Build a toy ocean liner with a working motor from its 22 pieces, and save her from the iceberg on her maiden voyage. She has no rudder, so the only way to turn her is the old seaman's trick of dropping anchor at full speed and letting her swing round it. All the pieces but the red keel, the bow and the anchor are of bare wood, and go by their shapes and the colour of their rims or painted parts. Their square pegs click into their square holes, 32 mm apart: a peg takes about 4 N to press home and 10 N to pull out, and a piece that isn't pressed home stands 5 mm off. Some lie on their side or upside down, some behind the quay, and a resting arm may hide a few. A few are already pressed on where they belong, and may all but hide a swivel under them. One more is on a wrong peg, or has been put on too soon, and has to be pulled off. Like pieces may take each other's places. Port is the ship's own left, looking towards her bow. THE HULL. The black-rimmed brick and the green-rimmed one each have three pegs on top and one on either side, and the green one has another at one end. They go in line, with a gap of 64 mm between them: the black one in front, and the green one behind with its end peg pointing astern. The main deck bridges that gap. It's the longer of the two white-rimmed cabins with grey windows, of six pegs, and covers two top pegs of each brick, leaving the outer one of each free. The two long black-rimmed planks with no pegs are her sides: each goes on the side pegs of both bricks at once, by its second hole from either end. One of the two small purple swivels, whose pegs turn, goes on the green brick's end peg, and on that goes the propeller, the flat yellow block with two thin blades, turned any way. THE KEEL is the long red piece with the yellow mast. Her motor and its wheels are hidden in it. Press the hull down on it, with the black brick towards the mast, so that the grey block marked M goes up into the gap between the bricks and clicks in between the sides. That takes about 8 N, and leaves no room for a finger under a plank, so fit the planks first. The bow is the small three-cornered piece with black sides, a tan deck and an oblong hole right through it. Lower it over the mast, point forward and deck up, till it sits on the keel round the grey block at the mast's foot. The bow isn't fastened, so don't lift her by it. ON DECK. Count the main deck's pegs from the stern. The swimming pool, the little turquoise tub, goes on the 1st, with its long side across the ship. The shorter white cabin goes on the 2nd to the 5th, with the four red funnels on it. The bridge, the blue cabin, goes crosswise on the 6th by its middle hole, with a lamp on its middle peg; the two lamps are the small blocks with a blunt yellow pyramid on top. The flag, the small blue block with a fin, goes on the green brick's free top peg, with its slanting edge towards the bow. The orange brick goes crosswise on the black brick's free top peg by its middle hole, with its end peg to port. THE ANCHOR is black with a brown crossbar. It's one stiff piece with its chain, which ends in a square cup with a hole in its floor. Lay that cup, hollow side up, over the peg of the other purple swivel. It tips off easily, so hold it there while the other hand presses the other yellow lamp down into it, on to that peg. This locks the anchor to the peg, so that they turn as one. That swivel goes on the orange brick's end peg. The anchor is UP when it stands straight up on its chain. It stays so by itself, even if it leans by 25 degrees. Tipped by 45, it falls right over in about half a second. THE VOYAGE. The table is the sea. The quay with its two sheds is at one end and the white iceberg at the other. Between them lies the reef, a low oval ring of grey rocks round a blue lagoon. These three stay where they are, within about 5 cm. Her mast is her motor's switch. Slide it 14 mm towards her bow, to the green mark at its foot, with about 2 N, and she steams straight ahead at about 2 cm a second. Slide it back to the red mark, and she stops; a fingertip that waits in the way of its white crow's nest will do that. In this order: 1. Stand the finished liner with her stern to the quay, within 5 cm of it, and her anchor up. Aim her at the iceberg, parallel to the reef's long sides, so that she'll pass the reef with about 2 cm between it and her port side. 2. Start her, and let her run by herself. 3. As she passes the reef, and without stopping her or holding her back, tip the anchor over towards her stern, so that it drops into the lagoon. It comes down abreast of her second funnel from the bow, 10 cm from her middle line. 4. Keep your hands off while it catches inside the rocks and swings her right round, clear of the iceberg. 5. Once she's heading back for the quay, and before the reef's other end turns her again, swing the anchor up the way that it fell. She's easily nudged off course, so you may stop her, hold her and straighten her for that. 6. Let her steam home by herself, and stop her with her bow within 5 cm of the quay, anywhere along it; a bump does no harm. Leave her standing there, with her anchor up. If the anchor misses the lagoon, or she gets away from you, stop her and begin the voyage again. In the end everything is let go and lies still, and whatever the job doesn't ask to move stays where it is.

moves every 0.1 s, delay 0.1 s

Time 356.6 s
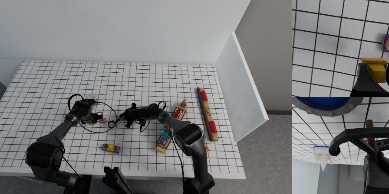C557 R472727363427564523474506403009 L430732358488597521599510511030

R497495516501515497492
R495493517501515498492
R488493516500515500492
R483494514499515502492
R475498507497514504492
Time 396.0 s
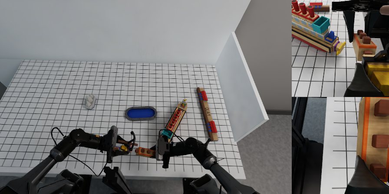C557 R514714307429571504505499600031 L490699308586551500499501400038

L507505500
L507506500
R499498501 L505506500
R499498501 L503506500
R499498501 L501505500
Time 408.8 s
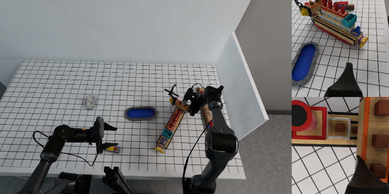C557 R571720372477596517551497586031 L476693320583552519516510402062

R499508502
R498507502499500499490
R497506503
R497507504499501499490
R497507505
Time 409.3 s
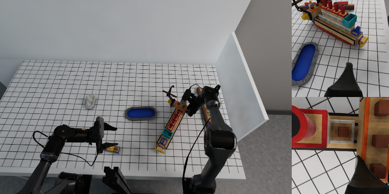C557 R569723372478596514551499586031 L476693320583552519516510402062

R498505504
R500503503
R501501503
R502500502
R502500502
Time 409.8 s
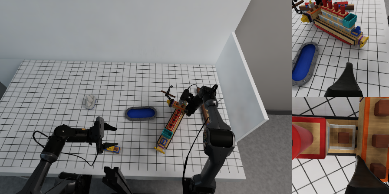C557 R568724373478597514551499586031 L476693320583552519516510402062

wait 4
R500502499
R498504497
R497505495
R497504495
R497501496
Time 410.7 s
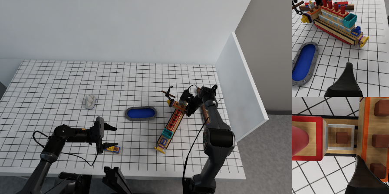C557 R568726373478597514552499586031 L476693320583552519516510402062

R498499497
R499499497
R499499497
R499499497
R499499497
R499499497
R499499498
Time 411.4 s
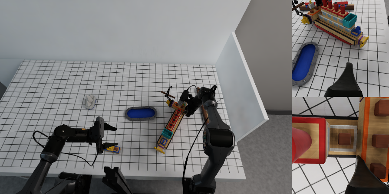C557 R567726372478597514551499586031 L476693320583552519516510402062

R499498499
R499498499
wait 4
R500501500
R500503500
R500505500
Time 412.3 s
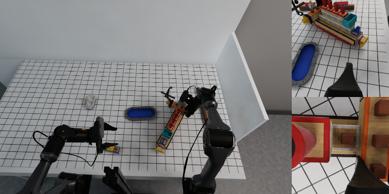C557 R567726372478597514551499586031 L476693320583552519516510402062

R500505500
R500506500
R499507500
R500514495496500500490
R500521491493499500490
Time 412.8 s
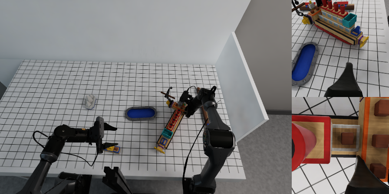C557 R567727372479597515551498586031 L476693320583552519516510402062

R501526487491499500490
R501529483489499500490
R501533478487498500490
R501537474485498500490
R501533476486498500490
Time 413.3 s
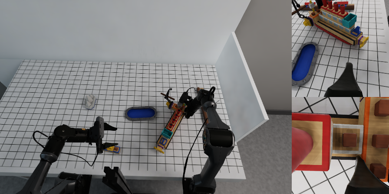C557 R567729372479597514552499586031 L476693320583552519516510402062

R500532477486498500490
R500531478487498500490
R501531478487498500490
R501523484490499500490
R500516489493499500490
R500512491494499500490
R500513490494499500490
R500510493495499500490
R500506495497499500490
R500504496
R500502498498500500490
R500500499499500500490
R500498501500500500490
R500496502501500500490
R500495502
R500495502
R500496501
R500496502
R500496502
R500496501
R500496501
R500496501
R500496501
R500496501
R500496502
R500497502
R500497502
R500498502
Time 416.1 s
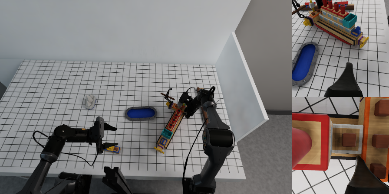C557 R567729372479597513551499586031 L476693320583552519516510402062

R500497502
R500497502
R500498502
R500501502 L496493505501498503500
R500504502 L492486511502495505500
R500503502 L482490515501490510500
R500503501 L474499515499487515500
R500503501501500501514 L466508514498485518500
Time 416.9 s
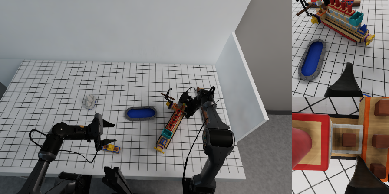C557 R567729372479597513551499586031 L472690324577559525521514403062

R500503501501500501513 L462513513499484520500
R500503501501500500510 L459515512499484520500
R500504500 L457514513500483519500
R502496498 L454512514502482519500
R504487496 L453510514503482518500
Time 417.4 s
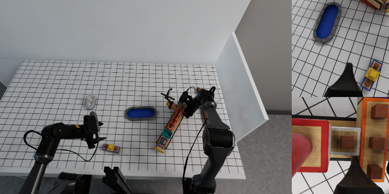C557 R567728372479596515552498585043 L456697329551578536535520408062

R504488496 L467505511503487513500
R507485493 L467503511504488512500
R508483492 L463502512505486514500
R507488493497499500500 L470500510505489511500
R506482498500500500512 L466500511505488512500
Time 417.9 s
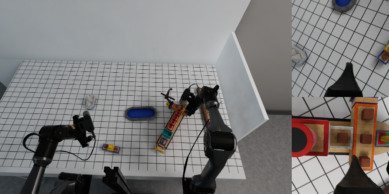C557 R568719372479596517552496586043 L441700332527585545545530416062

R504477503503500499512 L462499511506487513500
R503482503503501499506 L470499510505489510500
R494480502505500500500 L475498509505491509500
R485477500506500501500 L479499508505492508500
R479473500507499501500 L478500509505492508500
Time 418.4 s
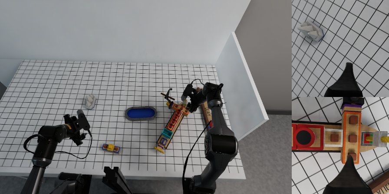C557 R568709374479595525552489585055 L430701335509586550550539423062

R471474497507498502500 L482502509505494506500
R466479493505498502500 L487504508504496504500
R463483492505498503500 L491505507504497503500
R461489490504497503500 L494503506503498502500
R461493489503497503500 L496502505502498502500
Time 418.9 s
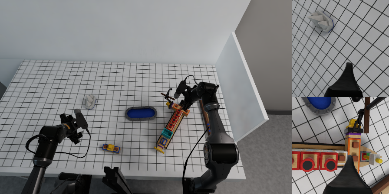C557 R554698372475591534549482585055 L424702337501585553551545427062

R461497488502497503500 L498501504
R461501487501497504500 L498501503
R461503486501497504500 L500501503
R460505485501497504500 L501501503
R460508484500497504500 L501501503
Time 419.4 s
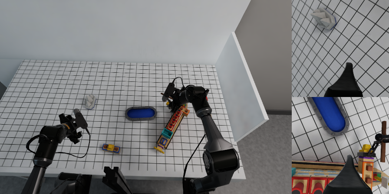C557 R536695367468588535545481587055 L424702338499585553552546428062

R460510483499497504500 L501501503
R462512483499497503500 L501501503
R463513482499497503500 L500501503
R463515481498496503500 L500501502
R464516480498496503500 L500501502
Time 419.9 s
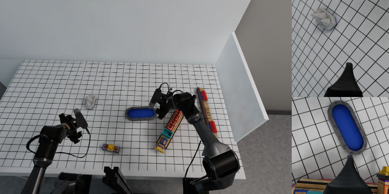C557 R520697359462586533541484590055 L424702338499584554552546428062

R465518479498496503500 L500501502
R465520478498497502500 L500502502
R466520478497497502500 L500502502
R468521477497497502500 L500501502
R469524476497496501500
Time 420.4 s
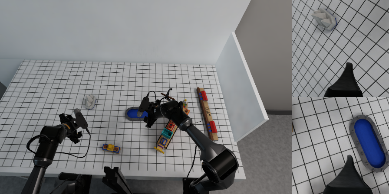C557 R505702350456585528536488592055 L424702338499584554552547428062

R469526476497496501500
R470528475496496500500
R472531474496496500500
R473532474496497499500
R475534473496496499500
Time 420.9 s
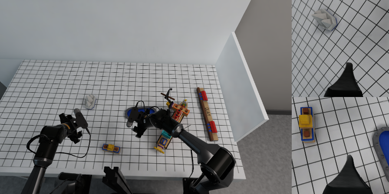C557 R492708339451584522531493595055 L424702338499584555552547429062

R476535473496496499500
R477535473496496499500
R478536472496497498500
R479536472496497498500
R483535475497497498500
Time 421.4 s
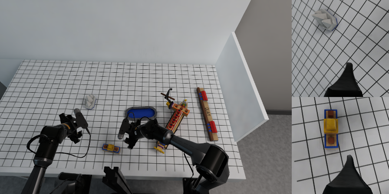C557 R481718328450585515526498597055 L424702338499584555552547429062

R489529483498498498500
R492527487499498498500
R494525489
R495525490499498498500
R496524491499499497500
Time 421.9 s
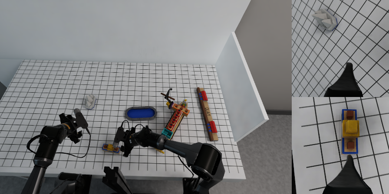C557 R477725322449585513523499597055 L424702338499584555552547429062

R497522493499499497500
R499519494
R500519496
R500519497
R500521497
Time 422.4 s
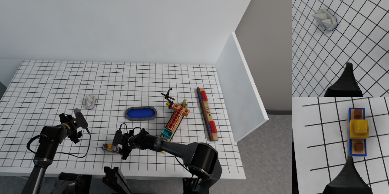C557 R475728320449585512523499597055 L424702338499584555552547429062

R500521496
R501518497
R502515498
R503513499
R503513499
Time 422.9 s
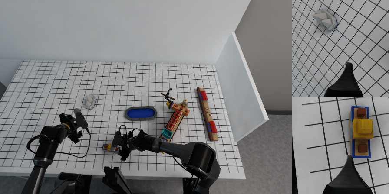C557 R474730319450585512523499597055 L424702338499584555552547429062

R503513499
R503513499
R503513499
R503512499
R503510499
R502506499
R501504499
R501503499
